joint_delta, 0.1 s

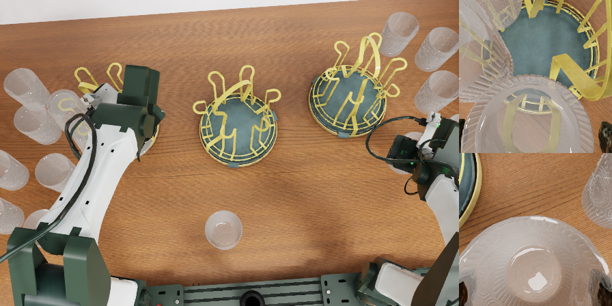R joints -27 79 34 -11 -1 -1, 287 -388 75, 52 -25 -82, -43 -90 0, 78. L joints -12 92 68 -47 -25 -53, 358 246 151, 38 35 -86, 71 -70 3, 93. Camera 15 32 903, 34 0 -94, -6 -100 -2

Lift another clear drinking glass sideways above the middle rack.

R498449569380487502459 L494481514478485494501
